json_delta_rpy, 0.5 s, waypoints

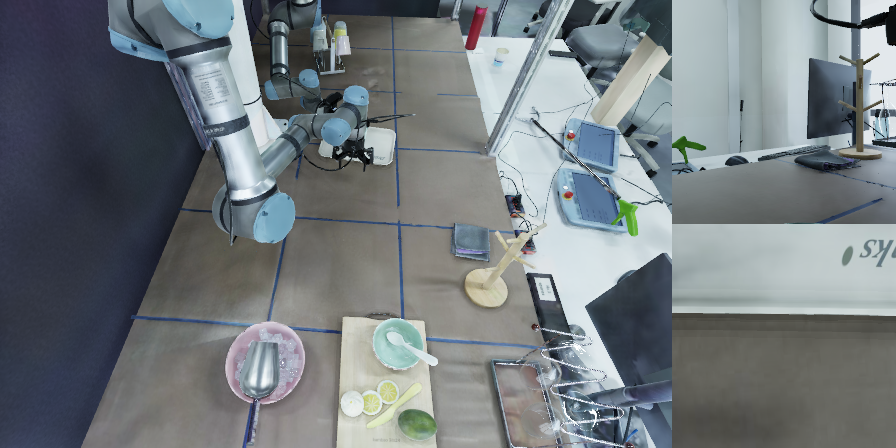R 419 -211 74, 0 1 -100, 99 -13 0, 87. L 443 -5 72, 77 -63 -2, -63 -77 0, 83. Camera 419 -1130 1006, -4 58 -82, 100 7 0

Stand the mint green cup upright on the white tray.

{"right": {"position": {"x": -0.1, "y": 0.1, "z": 0.0}, "grip": 0.99}, "left": {"position": {"x": -9.9, "y": 7.0, "z": 2.4}, "grip": 1.00}}
